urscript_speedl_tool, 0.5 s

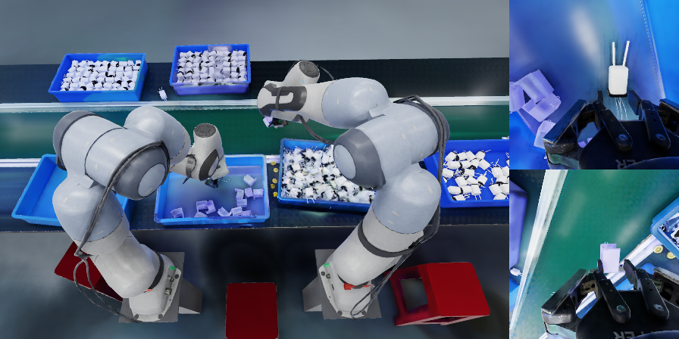R 51 921 747, -31 93 19, 53 34 -78, 38. L -161 1072 552, 0 100 -1, 34 1 94, 45. Camera 1097, -1 87 49, 100 1 0

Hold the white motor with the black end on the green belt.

speedl(in_tool([0.000, 0.000, 0.000, 0.00, 0.00, 0.00]), a=5) # right
rq_move(254) # right
speedl(in_tool([-0.002, 0.000, 0.000, 0.00, 0.00, 0.00]), a=5) # left
rq_move(126) # left
